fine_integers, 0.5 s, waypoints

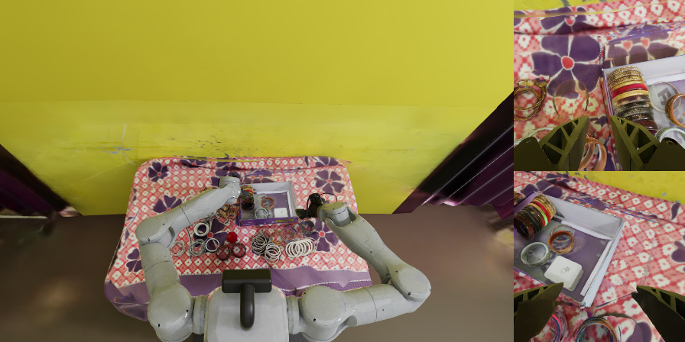R 477 -263 141, 56 32 -76, 48 -87 -1, 79. L 561 65 116, 44 -5 -90, -11 -99 0, 22. Camera -99 -5 1279, 56 -2 -83, -1 -100 3
47684,-26308,14148,-27002,-6929,-9929,7859,56109,6533,11555,30254,-1629,7113,2235

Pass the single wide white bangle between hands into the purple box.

47676,-26294,14133,-27000,-6930,-9926,7862,56957,25858,9726,29196,-6144,6567,2416
